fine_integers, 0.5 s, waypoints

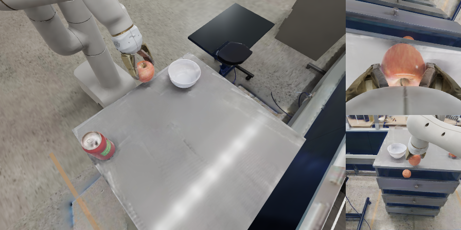R 604 -65 73, 42 3 -91, -9 100 0, 77. Camera 975 -321 545, -30 35 -89, 75 67 1
60428,-6488,7340,-1226,27064,215,7721

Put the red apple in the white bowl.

67039,-329,12075,-1555,26994,327,3608
